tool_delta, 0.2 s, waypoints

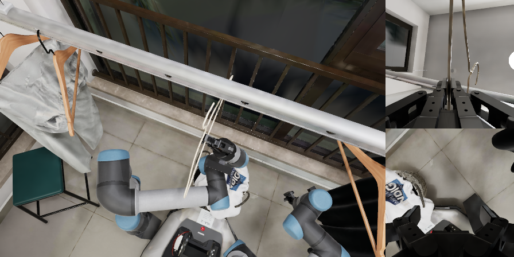R 458 1184 145, 1 100 1, 45 0 -90, 85. L 47 712 298, -51 -86 -5, 78 -43 -46, 5. Camera 1942, 0 91 42, 100 0 0

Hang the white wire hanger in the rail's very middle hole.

R500500500 L486556465500500500495
